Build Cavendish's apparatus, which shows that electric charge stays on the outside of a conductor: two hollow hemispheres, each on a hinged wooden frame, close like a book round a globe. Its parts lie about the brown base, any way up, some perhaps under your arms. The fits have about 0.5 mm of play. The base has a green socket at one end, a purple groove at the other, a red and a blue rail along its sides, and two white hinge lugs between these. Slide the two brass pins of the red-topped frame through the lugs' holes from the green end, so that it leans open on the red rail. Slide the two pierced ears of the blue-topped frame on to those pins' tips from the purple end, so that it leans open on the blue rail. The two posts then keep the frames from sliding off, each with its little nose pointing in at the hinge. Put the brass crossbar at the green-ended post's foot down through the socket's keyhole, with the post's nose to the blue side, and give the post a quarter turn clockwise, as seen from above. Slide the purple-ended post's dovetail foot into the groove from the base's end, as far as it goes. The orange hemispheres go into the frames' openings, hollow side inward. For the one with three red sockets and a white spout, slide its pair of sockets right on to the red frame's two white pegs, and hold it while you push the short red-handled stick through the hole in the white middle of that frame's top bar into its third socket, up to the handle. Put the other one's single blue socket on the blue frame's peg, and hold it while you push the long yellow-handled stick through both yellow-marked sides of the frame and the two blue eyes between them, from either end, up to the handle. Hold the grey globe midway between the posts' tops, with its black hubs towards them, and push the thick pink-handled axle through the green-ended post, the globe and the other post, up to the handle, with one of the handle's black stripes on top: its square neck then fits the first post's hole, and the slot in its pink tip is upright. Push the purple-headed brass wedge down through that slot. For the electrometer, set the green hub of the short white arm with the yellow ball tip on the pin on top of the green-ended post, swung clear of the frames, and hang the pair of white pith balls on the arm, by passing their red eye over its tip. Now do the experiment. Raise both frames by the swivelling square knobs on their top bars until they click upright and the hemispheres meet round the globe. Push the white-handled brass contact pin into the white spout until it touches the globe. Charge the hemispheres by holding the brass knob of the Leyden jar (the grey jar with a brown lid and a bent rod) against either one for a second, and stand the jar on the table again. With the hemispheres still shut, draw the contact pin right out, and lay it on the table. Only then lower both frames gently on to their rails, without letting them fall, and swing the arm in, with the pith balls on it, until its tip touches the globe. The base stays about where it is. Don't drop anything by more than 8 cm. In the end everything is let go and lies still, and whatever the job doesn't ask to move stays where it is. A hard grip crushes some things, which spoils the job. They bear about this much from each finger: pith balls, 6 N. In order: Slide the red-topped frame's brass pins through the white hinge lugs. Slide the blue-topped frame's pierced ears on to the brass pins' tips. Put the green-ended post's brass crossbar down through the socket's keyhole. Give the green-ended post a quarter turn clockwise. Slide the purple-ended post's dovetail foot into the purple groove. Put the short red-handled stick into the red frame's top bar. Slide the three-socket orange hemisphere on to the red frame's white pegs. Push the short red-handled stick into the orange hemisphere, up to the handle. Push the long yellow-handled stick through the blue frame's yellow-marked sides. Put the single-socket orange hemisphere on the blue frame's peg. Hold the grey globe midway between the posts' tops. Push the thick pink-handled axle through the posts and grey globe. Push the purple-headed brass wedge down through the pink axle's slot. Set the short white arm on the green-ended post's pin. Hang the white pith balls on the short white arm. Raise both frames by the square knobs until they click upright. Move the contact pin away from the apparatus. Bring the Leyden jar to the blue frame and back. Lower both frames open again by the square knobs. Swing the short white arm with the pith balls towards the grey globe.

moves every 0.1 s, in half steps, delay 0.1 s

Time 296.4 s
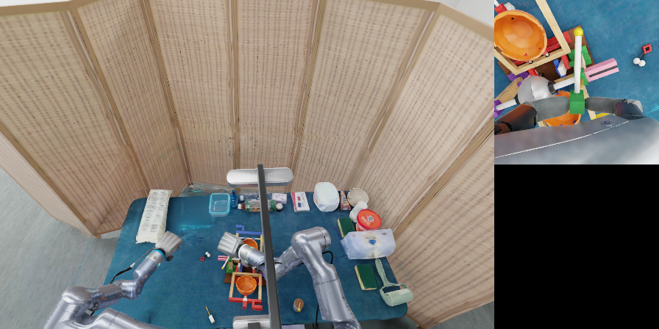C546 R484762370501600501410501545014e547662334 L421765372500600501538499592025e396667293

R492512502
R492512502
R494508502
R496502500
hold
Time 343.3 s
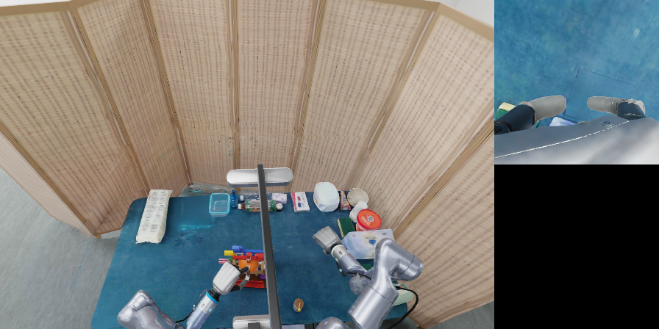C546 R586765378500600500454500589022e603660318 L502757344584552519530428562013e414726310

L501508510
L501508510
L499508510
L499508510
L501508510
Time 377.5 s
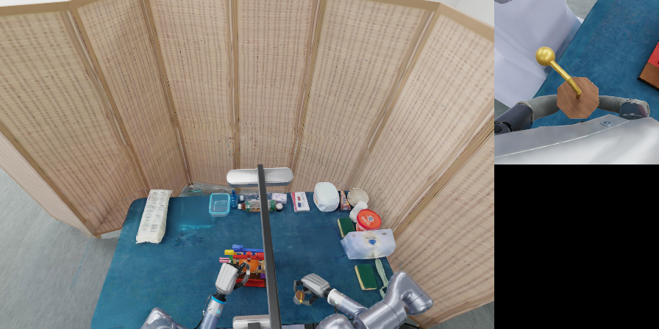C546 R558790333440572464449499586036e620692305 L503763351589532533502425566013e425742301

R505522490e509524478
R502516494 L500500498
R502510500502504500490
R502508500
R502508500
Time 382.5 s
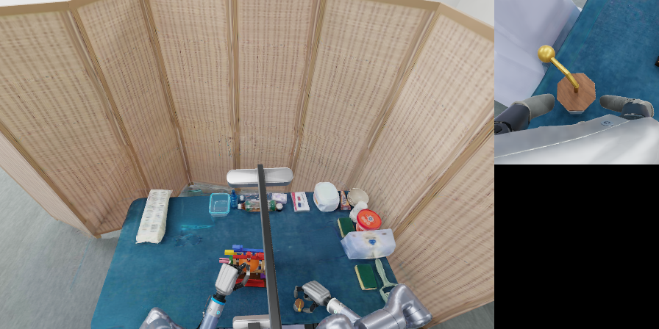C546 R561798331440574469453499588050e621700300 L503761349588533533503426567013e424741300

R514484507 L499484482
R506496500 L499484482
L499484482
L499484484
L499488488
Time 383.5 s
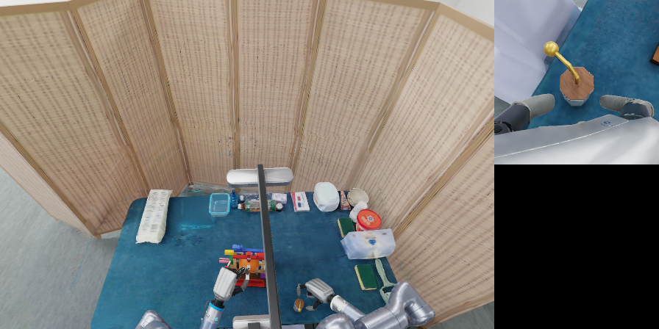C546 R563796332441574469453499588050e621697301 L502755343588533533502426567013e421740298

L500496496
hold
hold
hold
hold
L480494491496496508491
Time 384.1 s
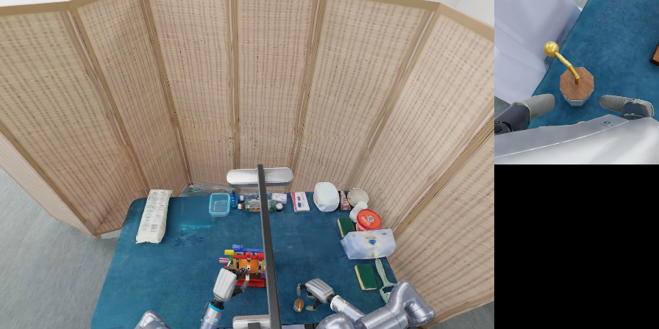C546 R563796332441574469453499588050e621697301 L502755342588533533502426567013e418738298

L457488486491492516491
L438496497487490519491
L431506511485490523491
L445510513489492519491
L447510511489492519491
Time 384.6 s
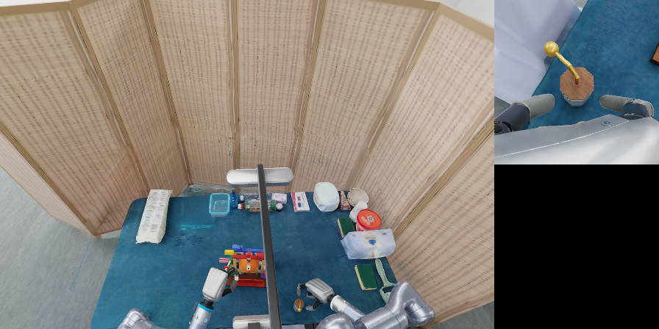C546 R563796332441574469453499588050e621697301 L489754343578550537509433573013e409730297

L439514513487490523491
L445510511489490519491
L445510511489490519491
L437514515487490523491
L445512513489492519491
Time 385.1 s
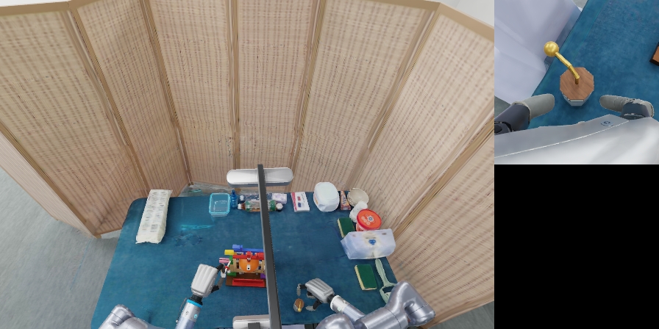C546 R563796332441574469453499588050e621697301 L474758346563568537514443581013e401719298

L447510511489492519491
L439514513487490523491
L447510513489490519491
L449512511489492519491
L441516515489490523491e486454497
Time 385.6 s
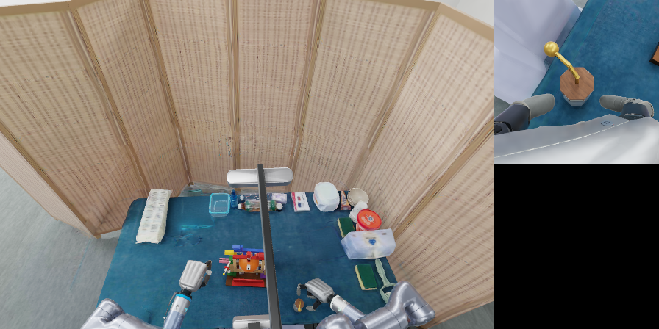C546 R563796332441574469453499588050e621697301 L460761349547582534517454587013e396708298

L445514513491490522491e488462495
L449516513491490520491
L441524515489490521491
L447520515489492519491
L449524513491492520491
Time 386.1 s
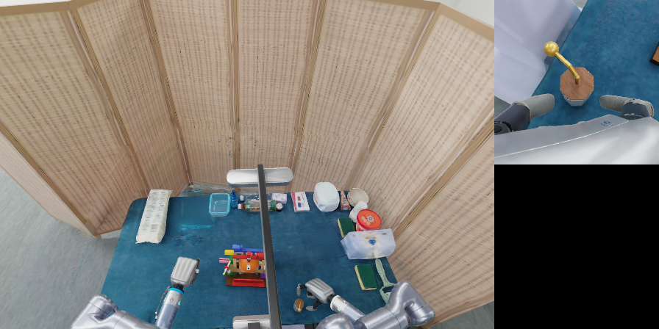C546 R563796332441574469453499588050e621697301 L444767353525593529517467593013e395699300

L445530515491490520491
L445532515489490519491
L447532515491492522491
L447536517491492522491
L445540515489490519491
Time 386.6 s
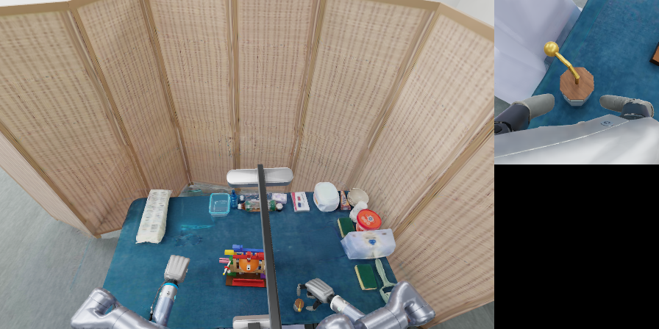C546 R563796332441574469453499588050e621697301 L429776357505598521513479597013e396696303

L447538515489492519491
L447540515491492522491
L447538517491490522491
L449540515489490519491
L447540517489490519491
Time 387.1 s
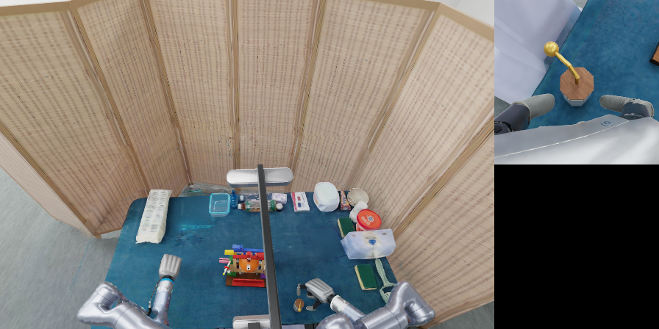C546 R563796332441574469453499588050e621697301 L417785360486598512508489599013e398697307

L447540515491492520491
L449538517491492520491
L447540515489490521491
L453536516491492518491
L473524511495494510491
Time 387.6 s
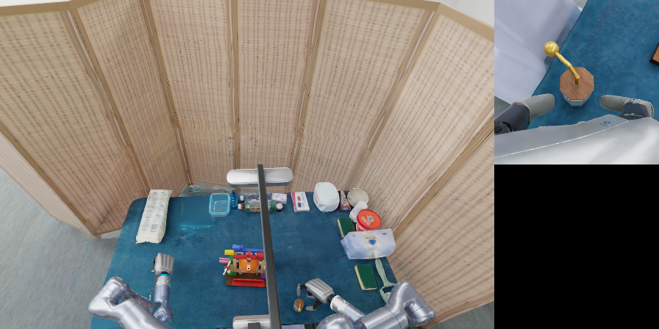C546 R563796332441574469453499588050e621697301 L402795363467595501501499600013e402701311

L482524507496496508491
L486528507498498506491
L486528505498498506491
L488524501498498506491
L490520499496498504491
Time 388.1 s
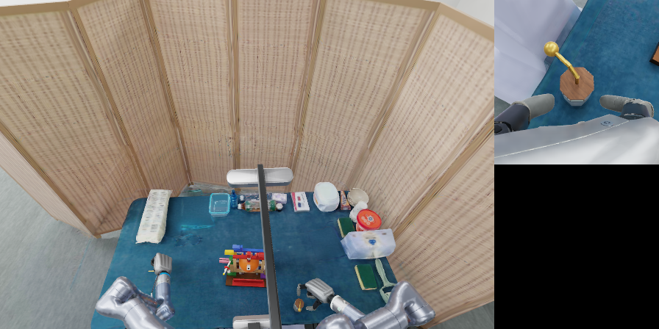C546 R563796332441574469453499588050e621697301 L398801365462593498499501600013e404706313

L492516502
L492514502498498502491
L494516502
L494516500498498504491
L494512500
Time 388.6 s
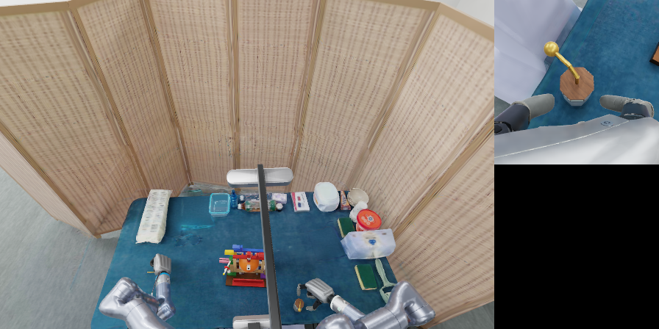C546 R563796332441574469453499588050e621697301 L396804365460592496498503600013e405708313

L498508500
hold
hold
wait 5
L500506500
L500512500
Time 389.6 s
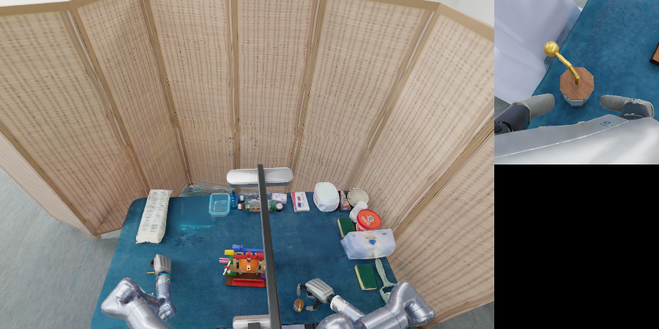C546 R563796332441574469453499588050e621697301 L396805365460591496497503600013e406710313

L502516500
L500516498
L500512500
L500510500
L500510500
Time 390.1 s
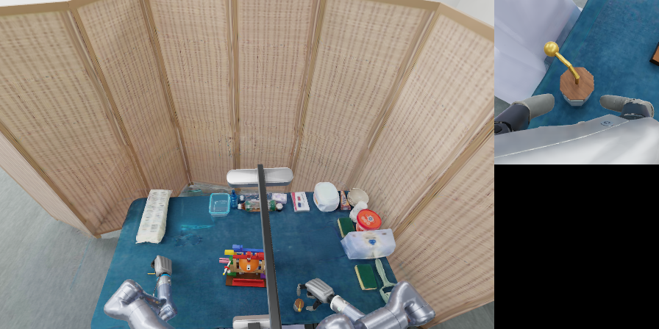C546 R563796332441574469453499588050e621697301 L396809365460591496497503600013e407712313

L500506498
hold
hold
hold
R513480521502506498496 L500500500500500500521
R524462539502514496500 L500500500500500500521
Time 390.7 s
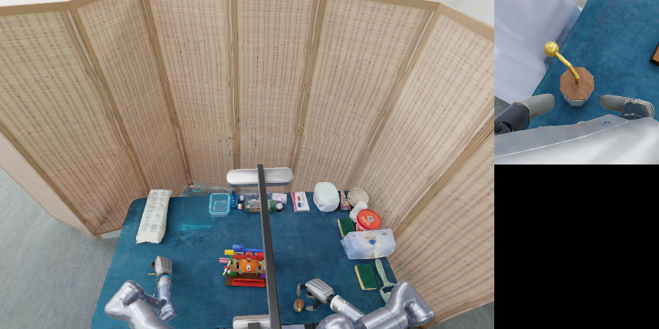C546 R563795332441574469454500589050e621695301 L396809365460591496497503600014e407713313

R522466539502512498500 L500500500500500500513
R522466537502512498491 L500500500500500500505
R528460543502514496491
R533452554504516496500
R518470533502510498500
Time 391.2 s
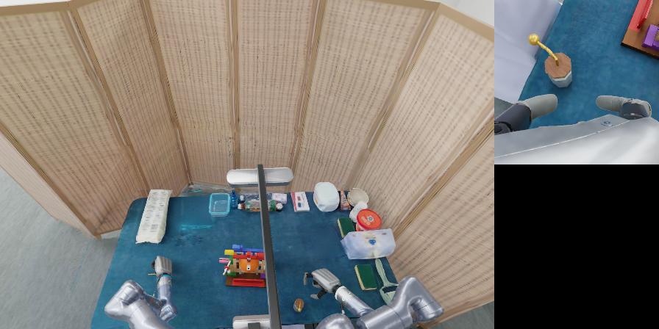C546 R570785343439577479466499594043e621686301 L396809365460591496497503600025e407712313

R518472533502510498494 L506488500
R526464541502514498494 L510476503
R535452554504518496500 L514468505
R520470531502512498500 L508478504
R528464541504516498495 L516466503510506493500
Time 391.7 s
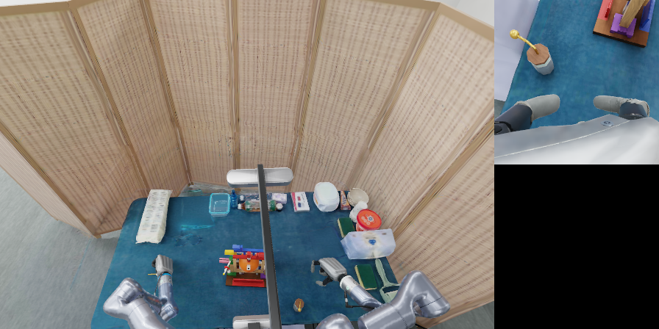C546 R577776353439578488478498597036e620675301 L399804365461592498498502600025e405709312

R543448562504524498495 L524446503519510489500
R558436581508530496494 L526438499523514487500
R558438577508532498500 L528442497525516485500
R551450565506528498500 L520452495523514487500
R543456554506524500500 L514460497519510489500
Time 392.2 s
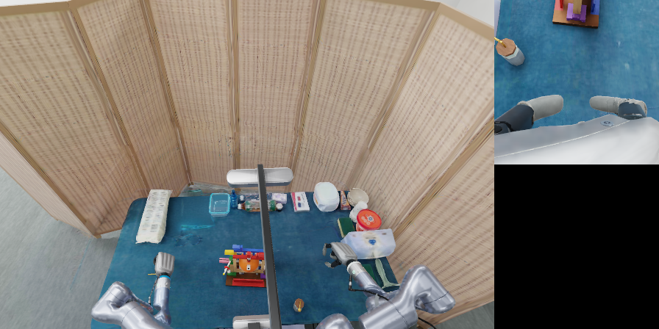C546 R590764369439579506501493600029e617668301 L406791366473594519509483598025e401706308

R538462550506522500500 L514462499519510489500
R522476531504514500500 L508476498510506495500
R520474531504514500500 L506478498510506495500
R532468540504520500500 L514468501514510491500
R542458550506522500500 L514462499518512491500
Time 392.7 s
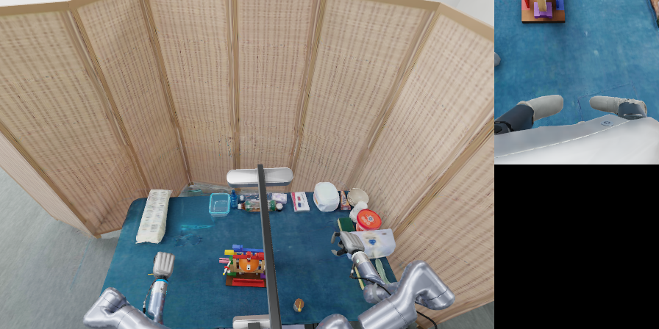C546 R598757379441579519518489598029e615663303 L410783366484593533515469594025e398705304

R522476531504512500500 L504478498512506495500
R532470536506520500500 L510470501514508491500
R548456550508530502500 L526454501521514485500
R557442559512536505500 L532444502523516481500
R553444555510536506500 L536444502521514477500
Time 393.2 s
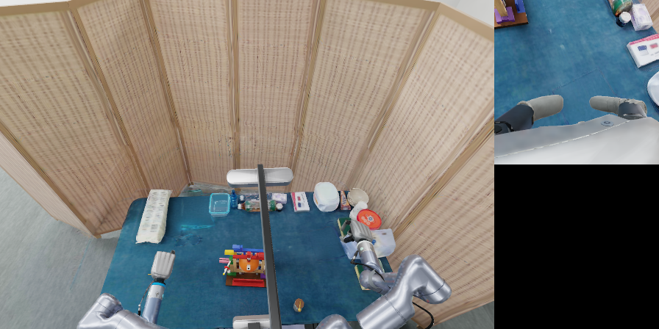C546 R609747390447576536539484591028e611659305 L416773366500587549519452586025e396704301

R550450545510538508500 L544446504515514475500
R548450540512536509500 L550450505510514470500
R544456534512536509500 L556458507504512468500
R542454532512536509500 L560462507498510468500
R537458526511536513500 L562470507490510467500
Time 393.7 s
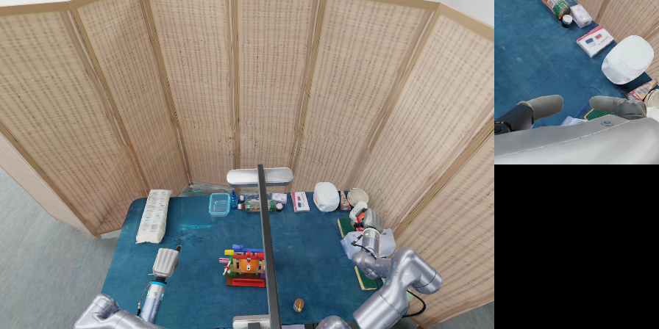C546 R622736399457569559567481571028e606655309 L429762367528580553513442580025e395701301

R535462522511536513500 L560476507486510467500
R529466516511534513500 L556482509481508471500
R523468513511534515500 L556486507479508471500
R518472507509534516500 L558486507479508471500
R512472505509534516500 L556488507479506473500
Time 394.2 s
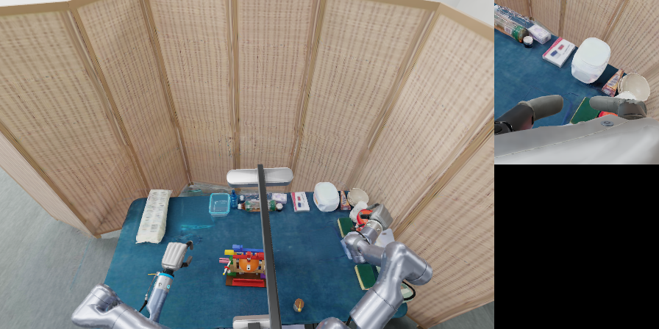C546 R630728402471558576588485545028e601653313 L444758369554575537505454588025e397692305

R506478500509534516500 L558486507479506471500
R502480496509532518500 L558486507477508471500
R497484490509532520500 L558488507479508473500
R495484488509532520500 L558488507479508473500
R485490487507530520500 L558488505479508471500
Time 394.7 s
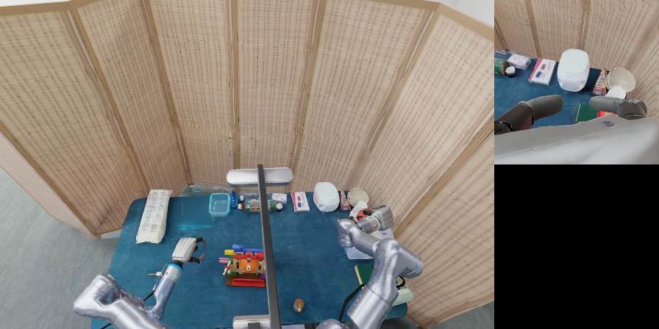C546 R631723400487549586599498516028e597652316 L459755370575563519500471596025e400684309

R479492485507530522500 L556486507479508471500
R469496482507530524500 L556488507479508471500
R465498482505530524500 L556488509479508473500
R457502480505530524500 L556488509479506473500
R453502478505528526500 L556488507479506473500
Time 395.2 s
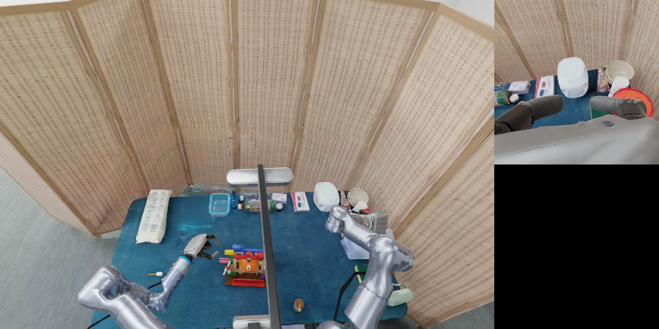C546 R625722395502543590598518489028e593652319 L473752371590542503501491600025e403681313

R445508475503526528500 L556490507479508473500
R441508475503528528500 L558490507479508473500
R433510475501526528500 L536494506491506484500
R429510472501524528500 L512498503
R455506484499514516500
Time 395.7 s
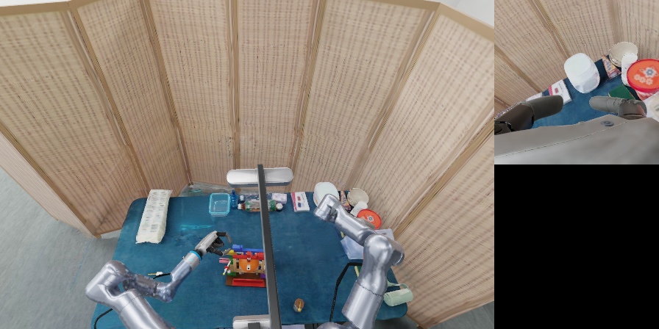C546 R609724388514543589585542467028e589652322 L483750372597526495505502600025e405681315

R455508484499512516500
R443510479499518522500
R441510481499514520500
R443508483499512518500
R437510481497512520500
